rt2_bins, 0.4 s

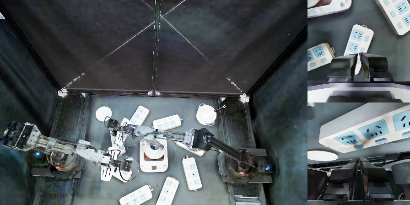R 150 233 62, 15 71 -68, -97 24 4, 0. L -54 182 138, -4 -20 -98, -99 13 2, 0. Camera -225 13 1247, 44 -1 -90, 3 -100 2

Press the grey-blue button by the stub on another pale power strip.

0 127 121 109 117 131 128 255 156 153 146 123 130 156 255
